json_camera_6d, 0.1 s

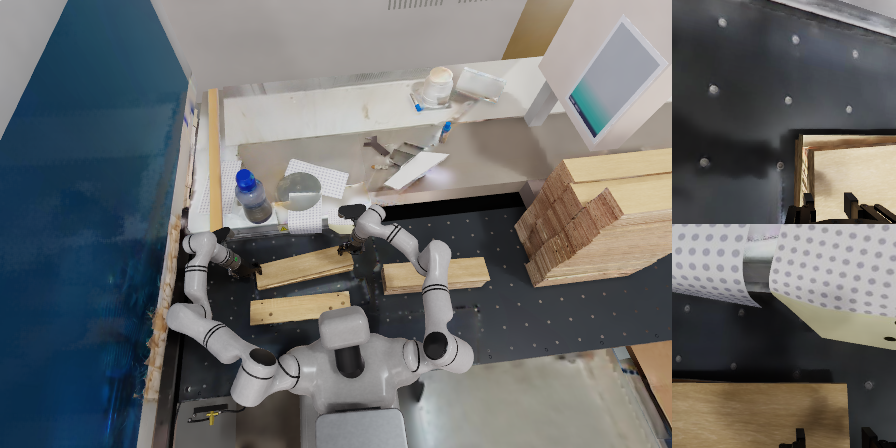R 46 107 1326, -20 40 90, 95 -14 27, 51. L -304 187 1291, 30 40 87, 92 -35 -16, 32. Camera 1288, -2 -49 -87
{"right": {"position": [0.046, 0.107, 1.326], "rotation": [-0.232, -0.907, 0.351, 0.952, -0.138, 0.272], "gripper": 0.051}, "left": {"position": [-0.304, 0.187, 1.291], "rotation": [-0.243, -0.845, 0.476, 0.922, -0.353, -0.156], "gripper": 0.032}}

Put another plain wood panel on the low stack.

{"right": {"position": [0.045, 0.112, 1.335], "rotation": [-0.241, -0.906, 0.349, 0.950, -0.146, 0.277], "gripper": 0.050}, "left": {"position": [-0.303, 0.191, 1.300], "rotation": [-0.242, -0.845, 0.476, 0.923, -0.353, -0.157], "gripper": 0.031}}
